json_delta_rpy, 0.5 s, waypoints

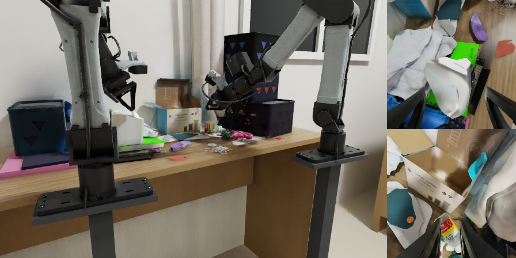R 379 -119 115, 78 37 -50, 56 -78 29, 28. L 264 215 158, 31 -40 -86, -93 -32 -19, 81. Camera -485 322 251, 89 -38 -23, -40 -92 0

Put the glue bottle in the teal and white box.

{"right": {"position": {"x": -3.9, "y": -9.1, "z": -9.5}, "rotation": {"roll": -14.9, "pitch": 4.3, "yaw": 6.5}, "grip": 0.35}, "left": {"position": {"x": -12.1, "y": -81.7, "z": 29.4}, "rotation": {"roll": -0.8, "pitch": -4.8, "yaw": -9.1}, "grip": 0.83}}
